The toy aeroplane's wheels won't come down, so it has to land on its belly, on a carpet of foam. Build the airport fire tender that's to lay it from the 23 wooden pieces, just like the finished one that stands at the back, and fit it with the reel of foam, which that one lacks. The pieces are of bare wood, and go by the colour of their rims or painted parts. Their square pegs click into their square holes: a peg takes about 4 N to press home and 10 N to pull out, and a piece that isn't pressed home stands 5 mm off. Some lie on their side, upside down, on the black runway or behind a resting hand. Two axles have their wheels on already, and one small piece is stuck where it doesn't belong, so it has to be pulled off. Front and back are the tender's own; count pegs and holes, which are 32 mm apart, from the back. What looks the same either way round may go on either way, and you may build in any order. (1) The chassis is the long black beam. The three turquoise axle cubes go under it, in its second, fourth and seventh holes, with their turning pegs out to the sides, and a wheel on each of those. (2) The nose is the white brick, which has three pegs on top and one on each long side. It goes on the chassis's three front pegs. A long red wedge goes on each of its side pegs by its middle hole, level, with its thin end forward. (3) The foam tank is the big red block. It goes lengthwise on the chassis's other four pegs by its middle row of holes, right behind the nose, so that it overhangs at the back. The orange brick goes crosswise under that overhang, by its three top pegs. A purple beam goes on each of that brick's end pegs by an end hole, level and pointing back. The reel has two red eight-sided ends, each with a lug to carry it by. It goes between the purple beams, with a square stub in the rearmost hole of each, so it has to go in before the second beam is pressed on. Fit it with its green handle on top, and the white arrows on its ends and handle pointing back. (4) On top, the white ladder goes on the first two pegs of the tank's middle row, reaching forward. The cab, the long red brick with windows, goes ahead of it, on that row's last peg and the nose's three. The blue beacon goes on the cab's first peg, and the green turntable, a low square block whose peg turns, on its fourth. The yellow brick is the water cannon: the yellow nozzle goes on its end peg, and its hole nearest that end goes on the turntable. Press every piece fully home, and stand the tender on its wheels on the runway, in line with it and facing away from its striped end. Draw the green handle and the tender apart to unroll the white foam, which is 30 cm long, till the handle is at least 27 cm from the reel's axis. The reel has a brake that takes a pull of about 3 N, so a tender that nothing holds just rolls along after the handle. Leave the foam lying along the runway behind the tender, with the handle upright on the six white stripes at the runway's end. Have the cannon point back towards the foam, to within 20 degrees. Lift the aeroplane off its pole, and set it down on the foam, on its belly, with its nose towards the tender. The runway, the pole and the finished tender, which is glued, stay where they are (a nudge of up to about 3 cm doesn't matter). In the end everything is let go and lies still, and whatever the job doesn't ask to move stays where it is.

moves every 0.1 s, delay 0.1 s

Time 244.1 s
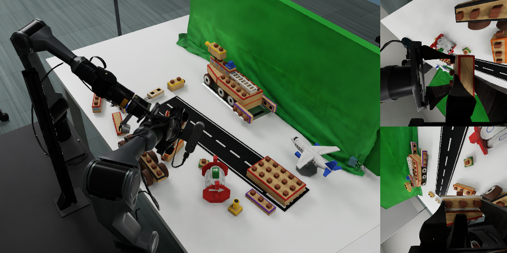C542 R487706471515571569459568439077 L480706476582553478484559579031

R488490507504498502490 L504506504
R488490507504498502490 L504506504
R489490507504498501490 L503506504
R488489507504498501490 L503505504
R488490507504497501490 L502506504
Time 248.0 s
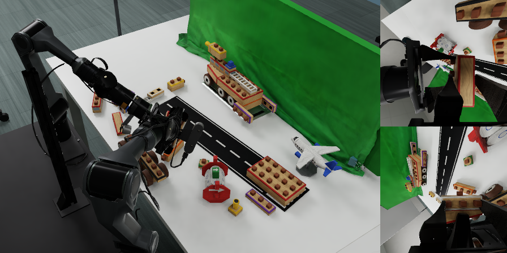C542 R486706472515571569458568440077 L481707476582552477484560579052

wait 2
L499497500500500499500
L497494501500500498500
L495494503
L493496504500499500500
L490496504
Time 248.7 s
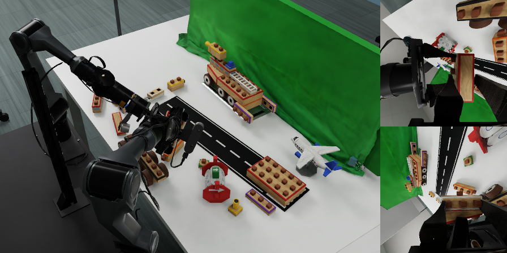C542 R486706472515571569458568440077 L480705476583551477485561578052

L487495504
L485489507501498501500
L487489506
L484485509501498503500
L488476518499492508500
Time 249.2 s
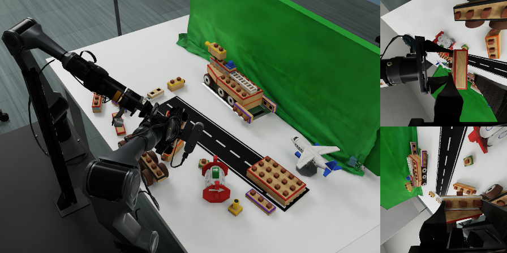C542 R486706472515571569458568440077 L475701480584551480483560578052

L492466527497486512500
L489477535492478518500
L483492542490473523500
L478515547489468526500
L475528549488465527500
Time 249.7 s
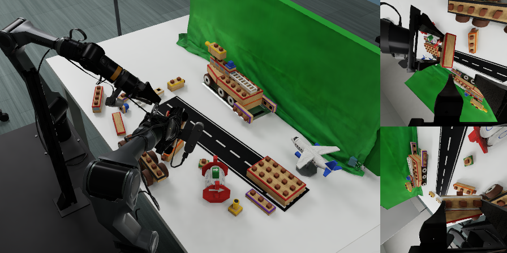C542 R486706472515571569458568440077 L469695493573568497450557565052

L471534547487462526500
L469535544488461525500
L464536539490460524500
L460535535491459524500
L457544530493462524500
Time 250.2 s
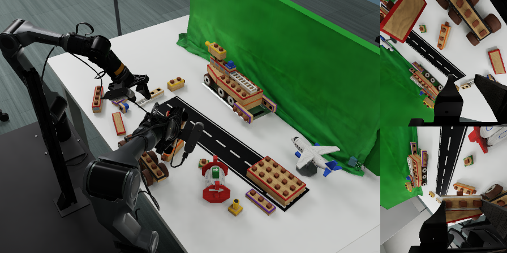C542 R486706472515570569458568440077 L453708513538591517408537513052

L454554526494465526500
L456559517496472524500
L459559511497477521500
L466548506498484516500
L473537504498488512500
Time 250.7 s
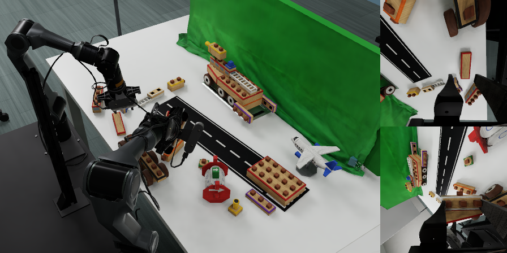C542 R486706472515570569458568440077 L436728520504598520403508476052

L487522502499493506500
L496512501500496503500
L501506500
L502504500
L502504500
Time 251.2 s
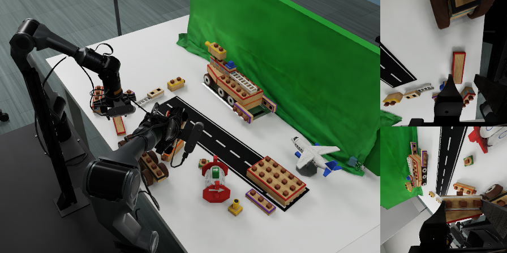C542 R486706472515570569458568440077 L431734521495598518405501469052

L502503500
L502502501
L501501501
hold
hold
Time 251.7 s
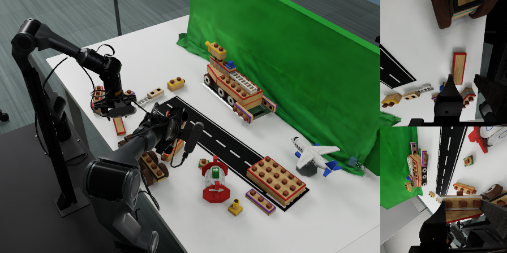C542 R486706472515570569458568440077 L431735521494598518405500468052

hold
L501509501499500500500
L501516502
L501519503498499500500
L499518503
L498515502
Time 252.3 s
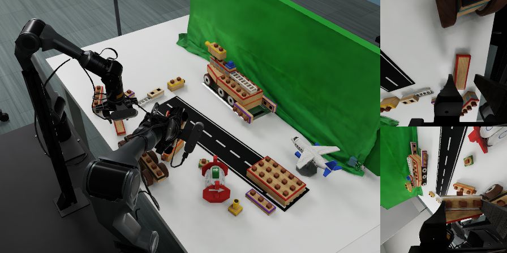C542 R486706472515570569458568440077 L432739521494598517406500467052

L498512501
L498511502500501500500
L498510502
L497510502
L497509503
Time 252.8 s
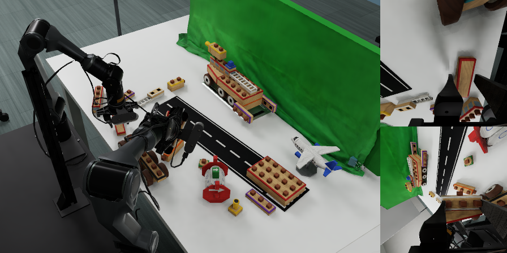C542 R486706472515570569458568440077 L432744522494599516406500467052

L497506503501501501500
L498503503
L498501502502500501460
L498501501501500501460
L498501501501500500463
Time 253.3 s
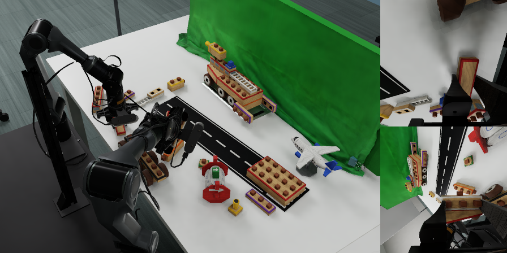C542 R486706472515570569458568440077 L432746522494598517406500467031

L498501501501501500470
L498501501501501500470
L498501500500501501470
L498501500
L498500501
L498501500
L498501500
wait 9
R503499500499494492490
R505498500499489484490
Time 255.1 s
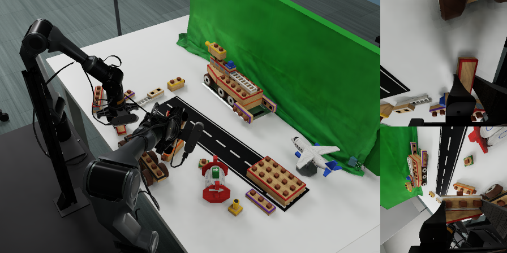C542 R486706472515570569459568440077 L432746522494598517406500467031

R509496500498482474490
R510495500497477467490
R510495498496475463490
R510494498495474462490
R509492498495475461490
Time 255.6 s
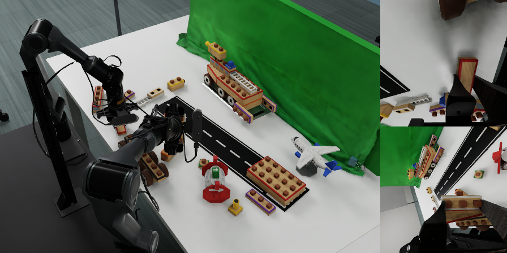C542 R490704473521565573504574432077 L432746522494598517406500467031

R508492498495475461490
R505492498495475461490
R503492499495474461490
R502491499495474460490
R501491499495475460490
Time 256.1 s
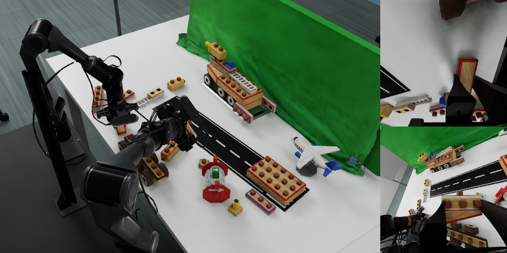C542 R492700474526556578569547444077 L432746522494598517406500467031

R500491498495477460490 L499490501501500500490
R500491498495477460490 L500479501
R499492498495480463490 L521478506502493488490
R499492498496482467490 L543479510504486476490
R499494497497487476490 L563479511502480464490
